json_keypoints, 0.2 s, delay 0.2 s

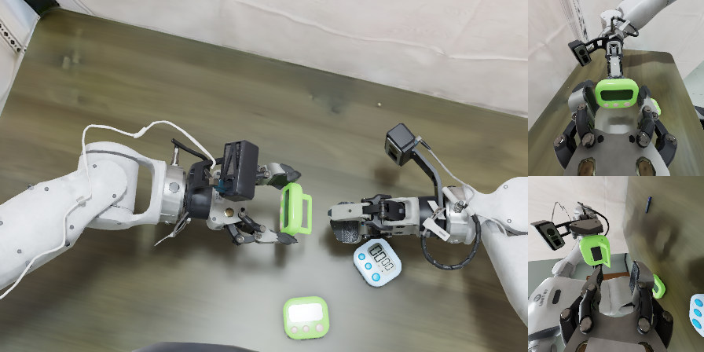R 404 -57 142, -19 97 -14, 3 -14 -99, 48. L 392 5 186, 14 -97 -21, -99 -15 0, 72. Camera 184 -2 1044, 27 6 -96, 21 -98 0
{"right": {"points": [426.2, -173.3, 159.1, 402.7, -51.9, 175.9, 404.6, -61.4, 108.5]}, "left": {"points": [375.1, 121.0, 210.5, 346.3, -1.8, 185.6, 437.8, 11.6, 185.7]}}

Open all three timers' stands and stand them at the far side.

{"right": {"points": [412.1, -205.3, 176.8, 404.5, -81.9, 193.1, 405.3, -91.5, 126.3]}, "left": {"points": [392.1, 133.2, 187.3, 418.5, 16.2, 161.4, 465.1, 38.1, 161.1]}}
